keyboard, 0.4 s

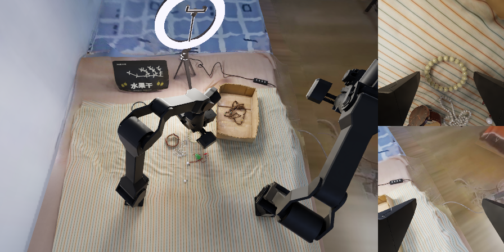R 455 530 377, 40 69 60, 84 -3 -54, 86. L 37 811 399, 1 100 0, 59 -1 -81, 71. Camera 831, 1 88 48, 100 -2 0

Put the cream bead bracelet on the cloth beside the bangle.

L> f4 x5
